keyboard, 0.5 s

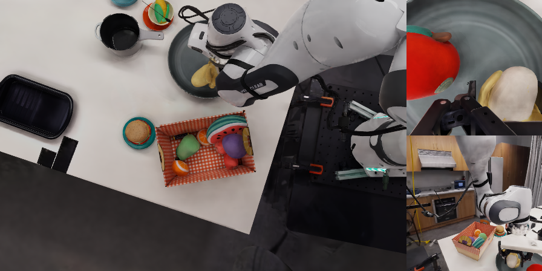R 50 986 282, 0 100 0, 42 0 -91, 65. Camera 1041, 0 100 7, 100 0 0

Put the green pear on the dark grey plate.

> a2 r55 s4 i1 q1 z8
